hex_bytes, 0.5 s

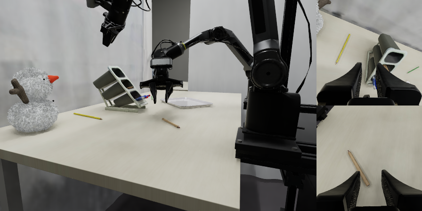R 9 102 705, -4 66 -75, -99 5 10, 34. L -173 -100 714, -45 73 51, 23 -46 86, 24. Camera 181, 0 18 98, 100 0 0

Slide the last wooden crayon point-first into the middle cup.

7BF7B18AA88882A6E8A6A800800800800800800C37
